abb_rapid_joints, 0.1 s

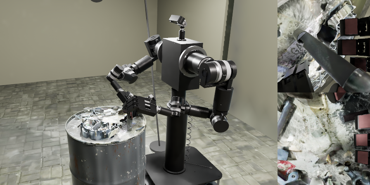R joints 155 -98 -129 -56 -91 -90 92, 435 -37 38, -53 -10 -84, 44 82 -37, 64, tips -28 90 163, -15 147 173, -23 182 160, -22 200 131. L joints 91 96 114 99 131 -22 28, 452 159 177, 38 -88 28, -91 -31 27, 28, tips -24 -98 157, -25 -148 162, -41 -142 118, -40 -161 92. Camera 947 1677 872, -32 -88 -34, -94 34 0
T_ROB_R: MoveAbsJ [155.5,-97.6,-128.8,-55.9,-90.7,-89.8,91.8], vmax, fine, tool0;
T_ROB_R: g_MoveTo 64.4;
T_ROB_R: Set_thumb [-28.1,89.8,163.0];
T_ROB_R: Set_index [-15.4,146.7,172.9];
T_ROB_R: Set_middle [-23.5,181.7,160.1];
T_ROB_R: Set_ring [-22.1,199.5,131.1];
T_ROB_L: MoveAbsJ [90.6,95.9,113.5,98.8,131.5,-22.0,28.2], vmax, fine, tool0;
T_ROB_L: g_MoveTo 28.2;
T_ROB_L: Set_thumb [-24.1,-97.8,156.9];
T_ROB_L: Set_index [-25.1,-147.6,162.0];
T_ROB_L: Set_middle [-41.4,-141.9,117.9];
T_ROB_L: Set_ring [-39.8,-160.6,92.1];

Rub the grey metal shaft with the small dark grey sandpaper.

T_ROB_R: MoveAbsJ [160.1,-100.6,-130.4,-46.5,-86.9,-93.3,85.3], vmax, fine, tool0;
T_ROB_R: g_MoveTo 63.8;
T_ROB_R: Set_thumb [-28.0,89.8,163.1];
T_ROB_R: Set_index [-15.6,146.6,172.8];
T_ROB_R: Set_middle [-23.5,181.9,160.3];
T_ROB_R: Set_ring [-22.1,199.3,131.0];
T_ROB_L: g_MoveTo 26.9;
T_ROB_L: Set_thumb [-23.6,-97.7,157.5];
T_ROB_L: Set_index [-24.6,-148.3,162.5];
T_ROB_L: Set_middle [-41.5,-141.6,117.7];
T_ROB_L: Set_ring [-39.7,-161.2,92.5];
